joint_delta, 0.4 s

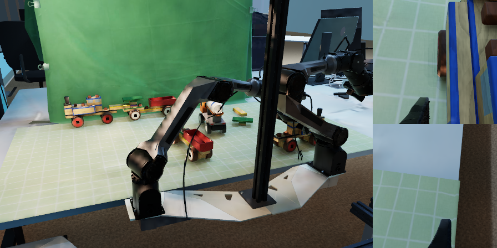R joints -82 35 -32 1 44 -1, 33 -498 205, 9 -75 -66, -99 -15 4, 72. L joints -72 136 -117 -13 32 20, 165 -315 87, 8 -71 -70, -99 -11 0, 89. Camera -689 424 499, 88 -31 -36, -33 -94 0

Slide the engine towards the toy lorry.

R500500500500500500499 L500502497502503498462
